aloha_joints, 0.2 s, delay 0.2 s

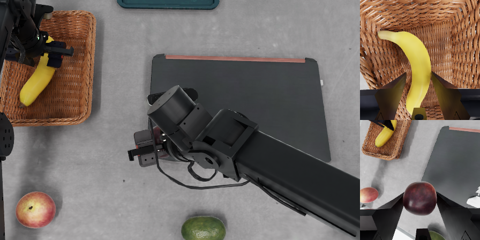R joints 50 96 77 -39 4 33, 283 16 133, 36 36 -86, 33 -91 -25, 61. L joints -1 147 143 -79 1 9, 515 291 41, 10 -2 -99, -18 -98 0, 51. Camera -3 -4 848, 42 -2 -91, -1 -100 1
[-0.026, 2.570, 2.496, -1.376, 0.025, 0.165, 0.58, 0.877, 1.683, 1.346, -0.678, 0.068, 0.572, 0.69]

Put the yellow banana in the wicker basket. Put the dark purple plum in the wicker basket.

[-0.021, 2.441, 2.456, -1.431, 0.032, 0.169, 0.59, 0.891, 1.728, 1.378, -0.618, 0.069, 0.461, 0.54]
